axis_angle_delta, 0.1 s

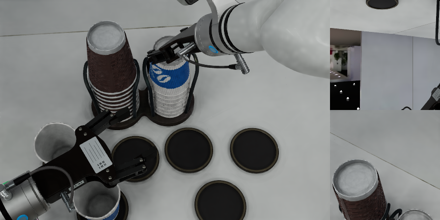R 535 11 208, 51 35 -79, 57 -82 0, 63. L 358 78 249, 47 -88 0, 88 47 0, 63. Camera 110 57 782, 47 -4 -88, -8 -100 0

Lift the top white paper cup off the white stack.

right position: 0.0 0.1 -0.9; rotation: 0.74 -0.67 0.02 0.1; gripper: 6.4
left gripper: 6.4
